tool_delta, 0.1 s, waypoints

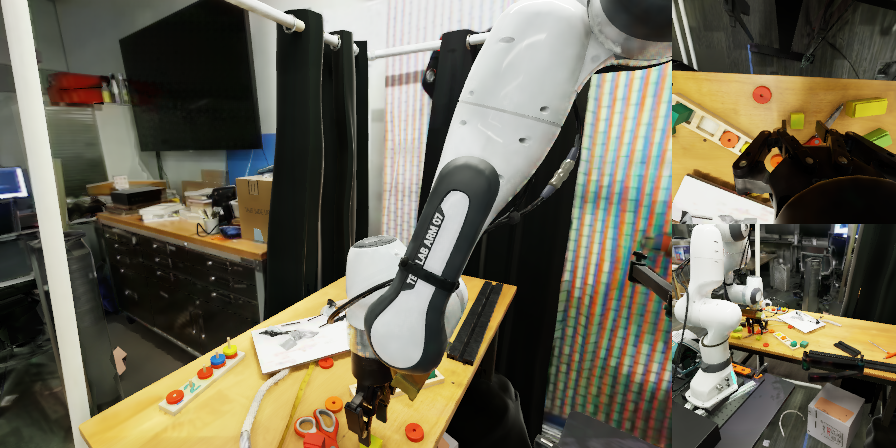R 52 488 474, 1 100 0, -59 0 -81, 52. Camera 539, -1 24 97, 100 3 0

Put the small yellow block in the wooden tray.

R494499526500500500501
